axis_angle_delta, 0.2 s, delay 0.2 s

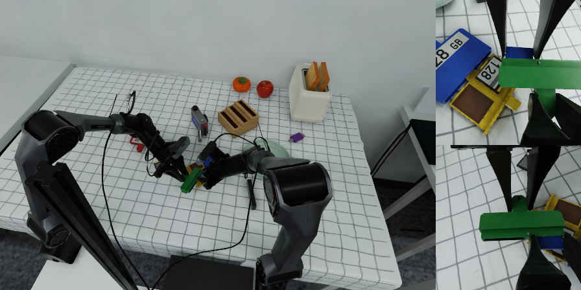R 261 -62 64, 12 67 -74, 94 -30 -13, 31. L 250 8 55, -29 -61 -74, -95 27 15, 20. Camera -158 -172 766, 61 9 -78, 16 -99 1

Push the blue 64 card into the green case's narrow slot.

right position: -0.4 -0.3 0.4; rotation: 0.43 0.11 0.90 1.2; gripper: 4.6
left position: -0.3 -0.5 0.3; rotation: -0.75 0.33 -0.58 1.3; gripper: 0.0
